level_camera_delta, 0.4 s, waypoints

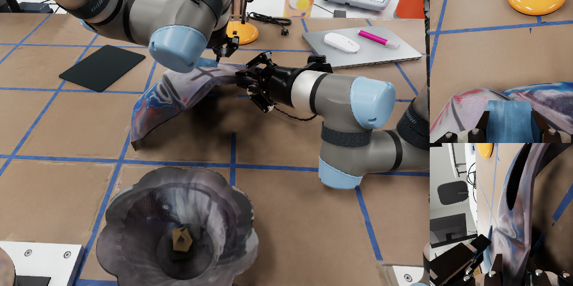R 60 394 572, -61 34 71, 13 93 -34, 22. L -20 382 646, -4 84 54, 99 10 -8, 44. Camera 481, -1 73 68, 100 1 0

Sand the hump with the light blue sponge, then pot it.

R501503500499500500479 L515508511493498508460
